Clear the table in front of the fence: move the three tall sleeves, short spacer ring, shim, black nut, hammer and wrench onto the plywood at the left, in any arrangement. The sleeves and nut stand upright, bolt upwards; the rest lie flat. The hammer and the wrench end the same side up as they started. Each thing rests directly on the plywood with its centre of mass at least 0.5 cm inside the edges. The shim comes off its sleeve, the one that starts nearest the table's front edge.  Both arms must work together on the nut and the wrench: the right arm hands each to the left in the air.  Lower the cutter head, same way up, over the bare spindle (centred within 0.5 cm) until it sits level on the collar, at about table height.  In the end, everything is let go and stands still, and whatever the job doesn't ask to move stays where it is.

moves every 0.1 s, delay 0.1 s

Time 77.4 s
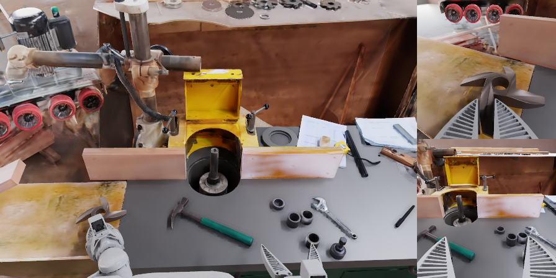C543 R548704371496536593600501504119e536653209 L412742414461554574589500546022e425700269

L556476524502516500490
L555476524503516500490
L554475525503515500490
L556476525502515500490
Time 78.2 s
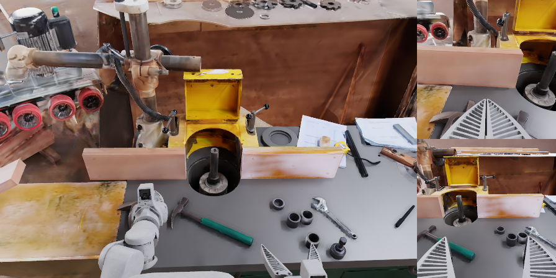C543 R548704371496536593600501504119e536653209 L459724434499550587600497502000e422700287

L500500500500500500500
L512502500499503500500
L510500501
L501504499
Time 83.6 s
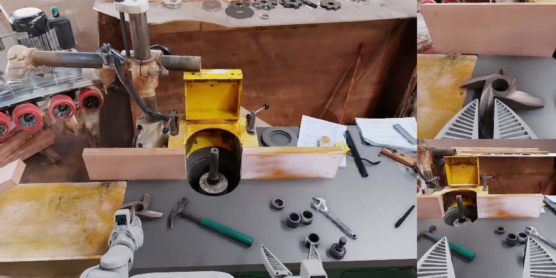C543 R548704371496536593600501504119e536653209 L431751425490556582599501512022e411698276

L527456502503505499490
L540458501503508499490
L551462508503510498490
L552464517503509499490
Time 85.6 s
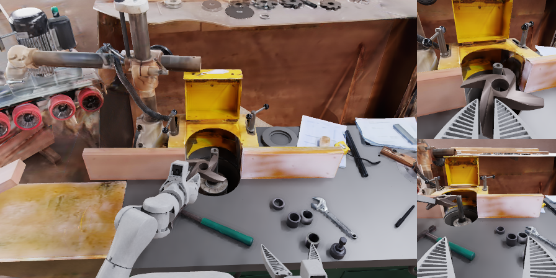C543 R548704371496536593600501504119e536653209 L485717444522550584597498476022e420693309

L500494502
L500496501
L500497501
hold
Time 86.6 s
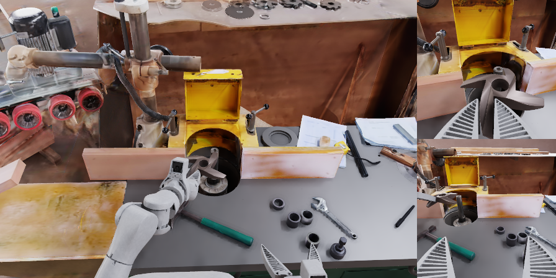C543 R548704371496536593600501504119e536653209 L486715448521552583597499476022e421691315

L514502533495502504490
L516499538497501502490
L516498540
L515497537e507475531
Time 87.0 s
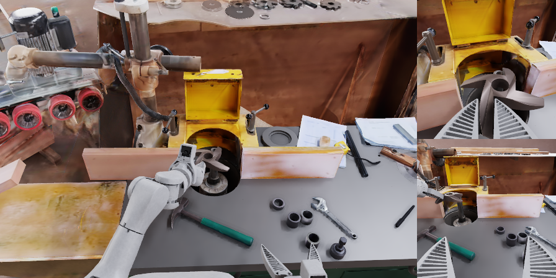C543 R548704371496536593600501504119e536653209 L491717462521557580597500475022e426683328

L512497533e506476527
L508498527
L507499522
L507502512
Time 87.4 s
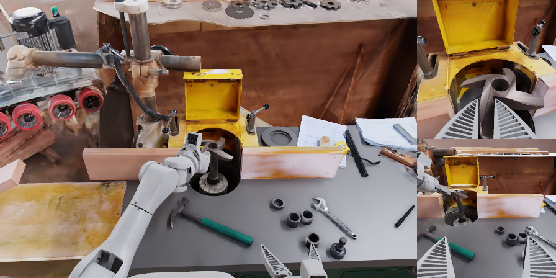C543 R548704371496536593600501504119e536653209 L494717472521556580597500475022e428676337

L503505506
L501504502
L501503500
hold
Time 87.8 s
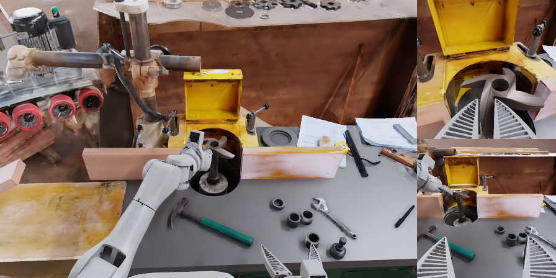C543 R548704371496536593600501504119e536653209 L495718474521556580597500475022e429673339

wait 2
L502502498
L503502497
L502504498
L500506498
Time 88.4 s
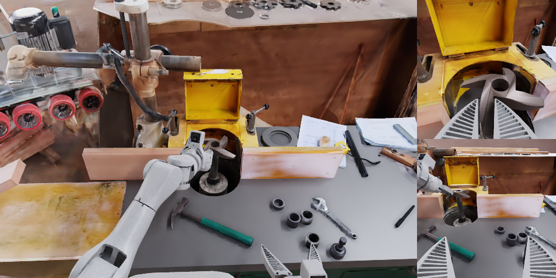C543 R548704371496536593600501504119e536653209 L496718474521556580597500474022e429673339

L499507499
L499509498
L499509499
L499510499
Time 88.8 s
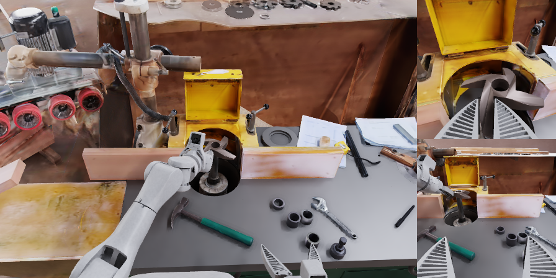C543 R548704371496536593600501504119e536653209 L496719474521556580597500475022e429674338

L498508499
L499506498
L500505498
L500504498
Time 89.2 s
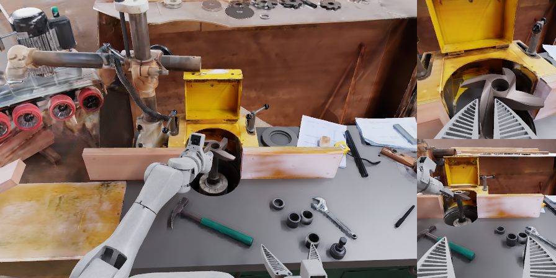C543 R548704371496536593600501504119e536653209 L496721474521556580597500475022e429674338

L500503498
L500502499
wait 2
L500507500
L500512500
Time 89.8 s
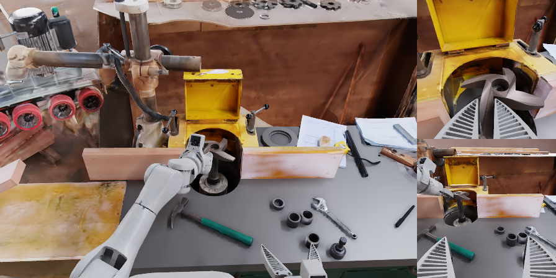C543 R548704371496536593600501504119e536653209 L496721474521556580597500475022e429674338

L500520500
L500524500
L500528500
L500529500
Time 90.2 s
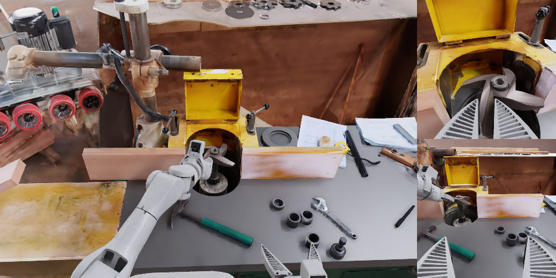C543 R548704371496536593600501504119e536653209 L496729474521556580597500475022e430675337

L500530500
L500530500
L500528500
L500526500
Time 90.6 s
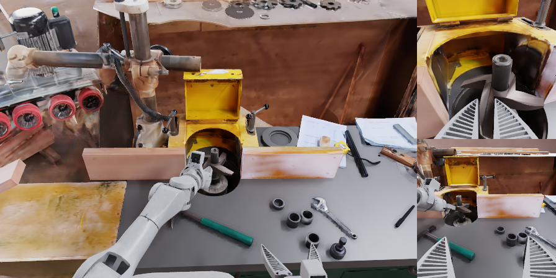C543 R548704371496536593600501504119e536653209 L496743474521556580597500475022e431675337

L500522500
L500519500
L500514501
L500511501
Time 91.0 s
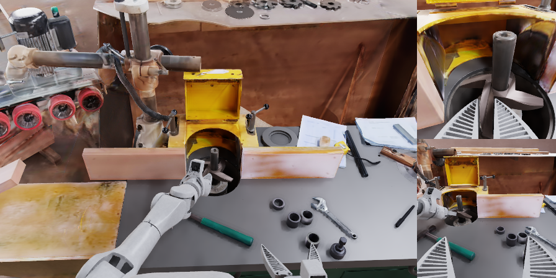C543 R548704371496536593600501504119e536653209 L496751474521556580597500475022e433674338

L500508501
L500506501
L500503501
hold
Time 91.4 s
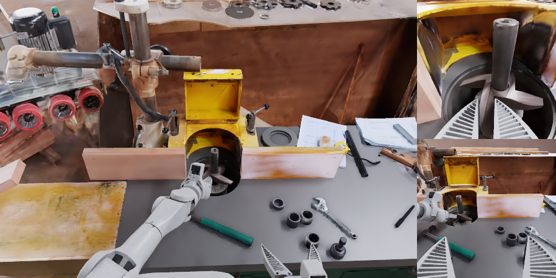C543 R548704371496536593600501504119e536653209 L496754474521556580597500475022e434673339

hold
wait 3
R507503503499499500500 L499499500500500501514
R514507506498498500500 L499499499500500500507
R524512511497496500488 L499499496500500500509
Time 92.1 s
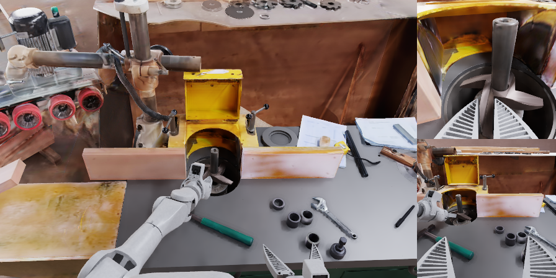C543 R550705371495537593600501505119e538656210 L496753474521556580597500474025e434673339

R532517514496495499488 L495505491
R542521519495494499482 L493503487
R549524523495492499488 L492497484
R552525526495492499482 L490487476498503504500
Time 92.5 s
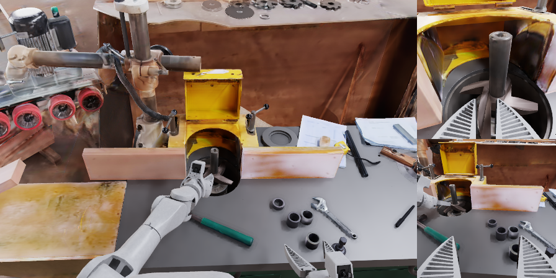C543 R568715378487545589599500514092e551672223 L496748472522554581597500474030e430677335

R553525527494492499488 L488481468497506507500
R551523526494492499483 L487485464496513513500
R549521525495492499490 L487493463495519519500
R543518521496493499487 L485499470495521522500
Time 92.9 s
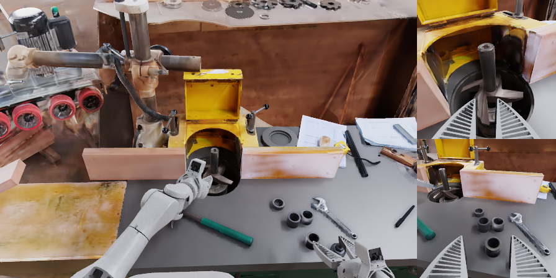C543 R589726387478553582597501525067e572682240 L496740459527561574589514456030e420677333

R539513520497494498493 L483499478496522523500
R532509517498495498492 L482500482496522522500
R527507514498496498500 L481497486497521522500
R518505510499498499495 L482495488497520522505
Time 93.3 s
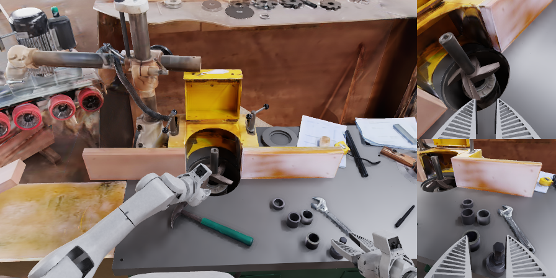C543 R602732393473557578595500532055e584682252 L494742447530575559561533427030e412664342

R512503507499498499500 L483493488498520522505
R505502504 L485491489498521521500
R502500503 L486490489498521521500
L488488491499521521500
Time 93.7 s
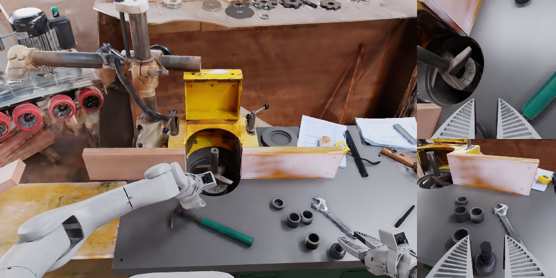C543 R605733395473558577594500533052e587682256 L491743438523586546527539412034e411647352

L491488491498521520500
L494488491498521519500
L496488492499520518500
L498490492499517515505
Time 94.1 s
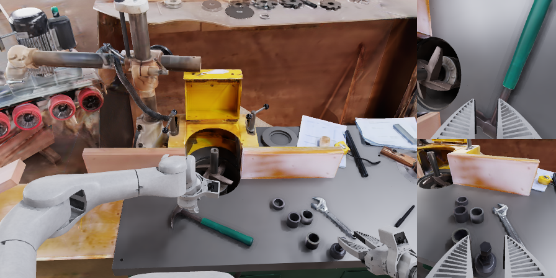C543 R605733395473558577594500534052e587682256 L487742430508594534482535408034e420628358

L499492492499515513505
L498494493499512511500
L499495495499510509500
L499497497500506506500
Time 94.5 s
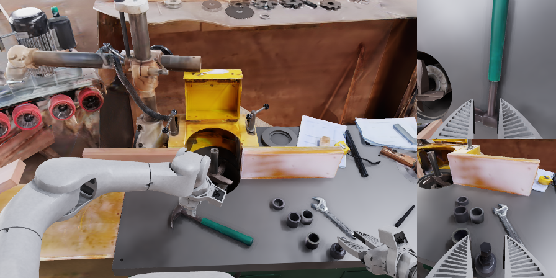C543 R605733395472558577594500534052e587682256 L486740426499595531461528412038e427620360

L499498499500504504500
hold
hold
L498501501
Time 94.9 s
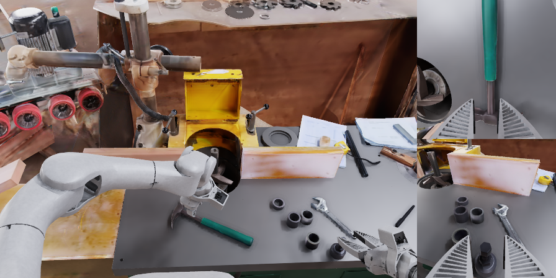C543 R605733395472558577594500534052e587682256 L487739426497595530455526415038e430618360

L497501501
L498501501
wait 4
R498507501 L500509499500499500500
R497514503 L500517500
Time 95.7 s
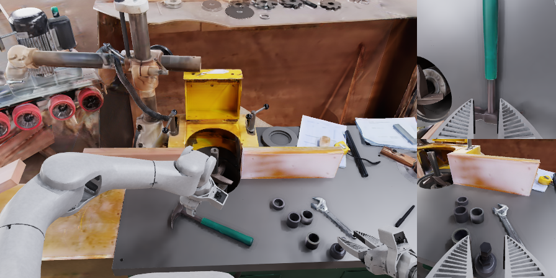C543 R604734395472558577594500534052e587682256 L486740426496595531456526414038e430619360

R498517505 L501525500500499499500
R500516506 L502529501
R501512505 L502527500
R501508504 L502522500
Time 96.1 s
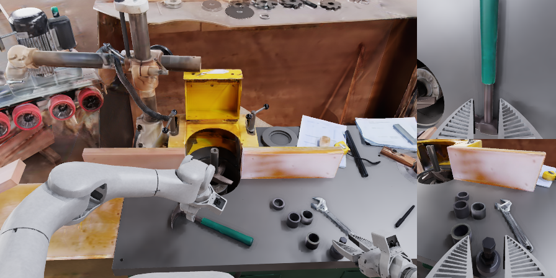C543 R603740397472558577594500534052e586684258 L485750427496595531457526414038e432625359

R501503502501501500460 L503515500
R501500501501501500460 L502511500
R501500500500501500469 L502506500500500500462
R501500500500500500478 L502502500500500500462
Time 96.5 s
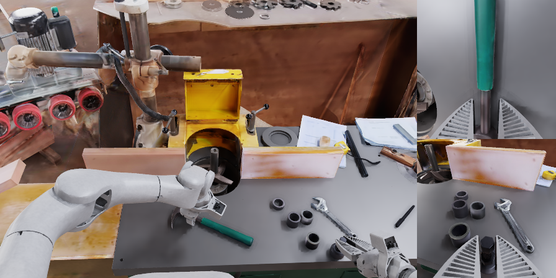C543 R603741398473557577594500534024e585684258 L486755428496595531457526414018e434628359

R501500500500500500478 L502501499500500500482
R501500500500500500478 L502501498499500500483
L502501498499500500483
L501501498
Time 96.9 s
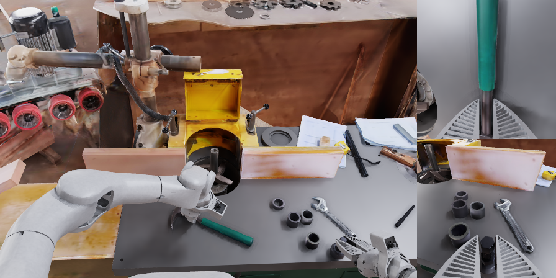C543 R603741398472557577594500534024e585684258 L486755428496595531457526413018e434628359

L501501498
L501501498
L501501498
L501501498
L501501498
L501501498
L501501498
R500492500 L500493498
R499483500 L499485498
R491469501 L484477502500496500490
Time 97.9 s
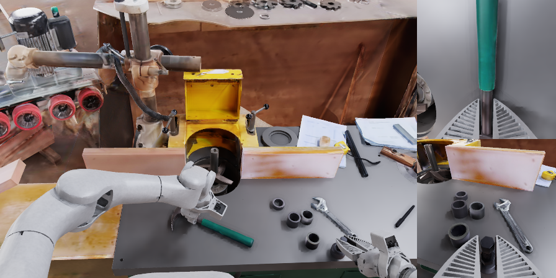C543 R603739398473557577594499534024e585684258 L486754426496595530457525413018e433628359

R482461501500498501490 L469471509502492500490
R461466502500495501490 L450476510502488500490
R443475504500493500490 L439483510501485500490
R433485508500492500490 L432489511501483500490
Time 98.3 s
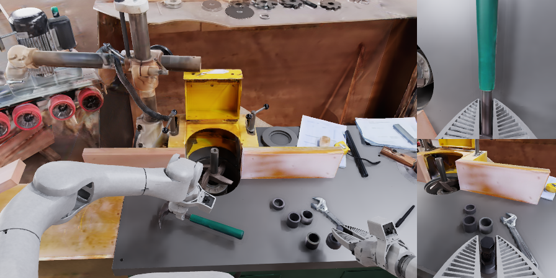C543 R590725399469557576592499538024e587682257 L469747426492596528470524408018e421623359

R431493512499492501490 L432491511502483500490
R433493518500492501490 L432493510502483500490
R434490523501492500490 L432493510501483500490
R435489525501493500490 L431494509501483500490
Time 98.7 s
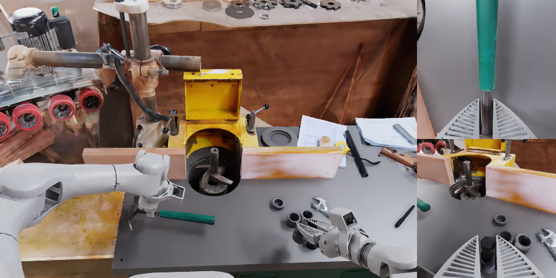C543 R563725404461558571588500548024e586685263 L442745427485596526492525403018e407621356

R435488526501493500490 L431494509502483500490
R436488527502492501490 L431494509502483500490
R437487528502492501490 L431496507501483500490
R440487529502493500490 L430496507501483501490
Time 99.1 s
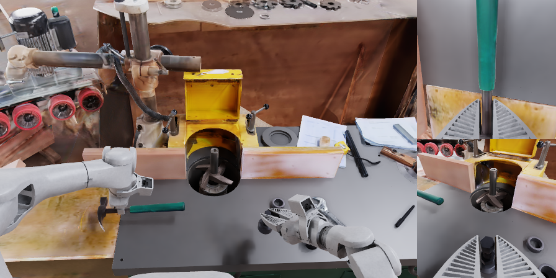C543 R539723411454558567583500556024e584688274 L419744428481595523511525404018e398621352

R441487530502493500490 L430495507501483501490
R445487529502494500490 L433496506500484500490
R449487529502495500490 L436497506500484500490
R454487527502495500490 L444500506501486500490
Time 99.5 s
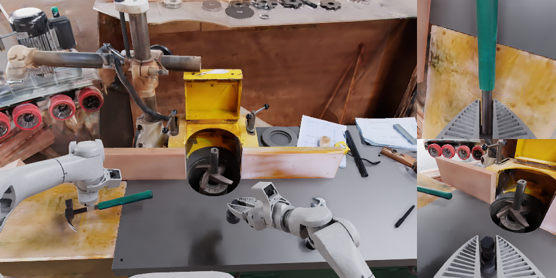C543 R511722420447558562576500565024e578692293 L389743429475595517535525410018e391621348

R457488525501495500490 L450502505501488500490
R466490521501496500490 L459509503500490500490
R473490518502497500490 L466514503500492500490
R482492513 L481518502500495500490
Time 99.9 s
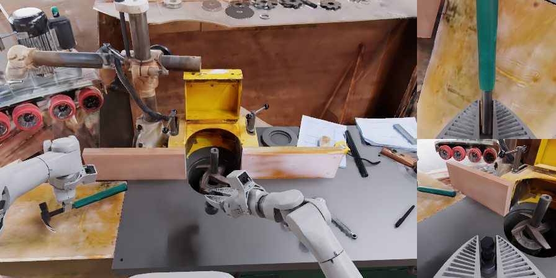C543 R497720426443558558572500570024e572692304 L373746429472595514547526416018e391623348

R487493509 L490519502
R494496505e502497507 L497515503
R497498501e506496504 L499511502
R498497500 L500504503
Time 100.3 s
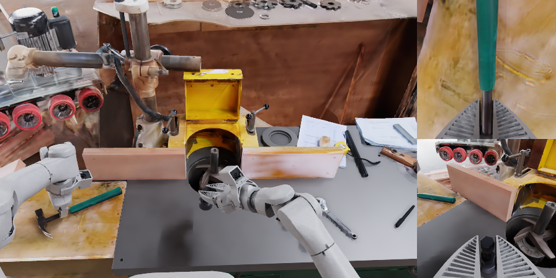C543 R493720429444558559572499570024e570692308 L369754429472595512550525417018e394628349

R497496501 L500500503
R496496500 L500498503
R496496500 L500498503
R497497500 L500498503
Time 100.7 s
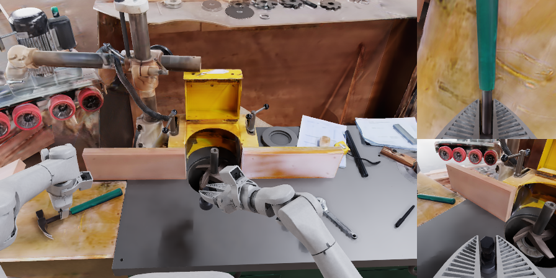C543 R493719429443558559572499570024e571691309 L369754429472595512550525417018e394628349

R498498500 L500497503
R499499500 L499498502
L499498502
L499498502
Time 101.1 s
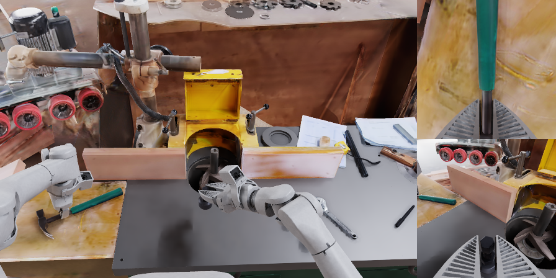C543 R493719429443557559571499570024e571691309 L369754429472595513550526417018e394628349

L500499501
L499499501500499500520
L500499501500499500520
L500499500500500500517
hold
L502493498
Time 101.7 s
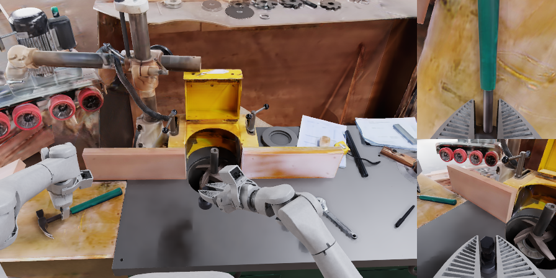C543 R493719429443557559571499570024e571691309 L369753430472595513550526417036e394627349

L504485497
L514475496501500497500
L523468495502501494500
L539468493503502489507
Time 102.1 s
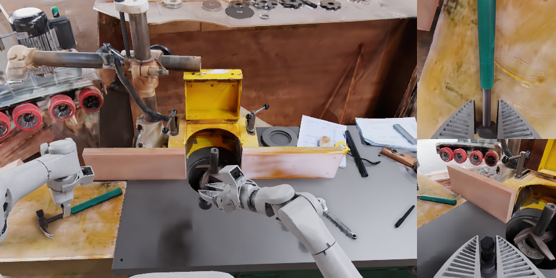C543 R493719429443557559571499570024e571691309 L375745429476596515550525417036e389623346

L551471492504503485507
L557479491505503482508
L559485491505504480506
L560491487504504480508
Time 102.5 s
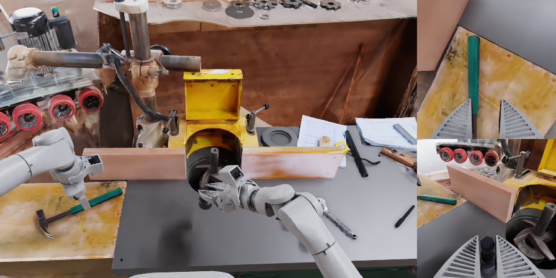C543 R493719429443557559571499570024e571691309 L396734429498597523552521417045e379619338

L561493487504504481506
L562494487504505481508
L563494488504505480506
L563494488504505480508
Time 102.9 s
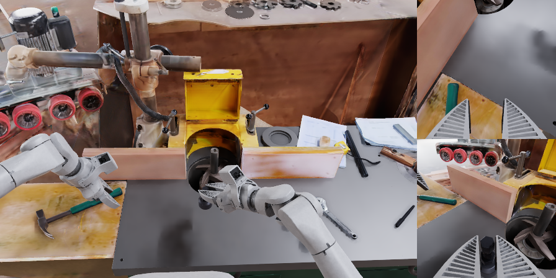C543 R493719429443557559571499570024e571691309 L422728427526592530551513415054e372621329

L563494487505505480506
L564493487505505480508
L564493487504505480505
L562493489504504481507
